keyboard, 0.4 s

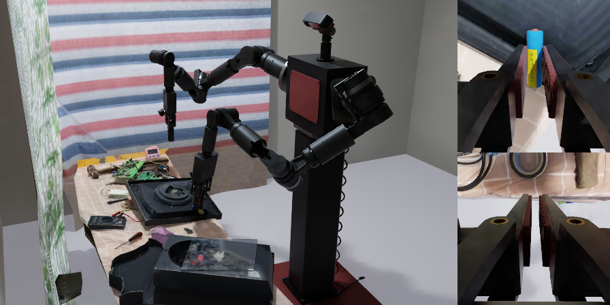R -263 714 2154, -1 100 0, -32 0 95, 6. L -116 829 1684, -17 98 7, 56 4 83, 13. Camera 867, 0 34 94, 100 0 0

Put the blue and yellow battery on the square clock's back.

R> z2 L> r3 s1 x7
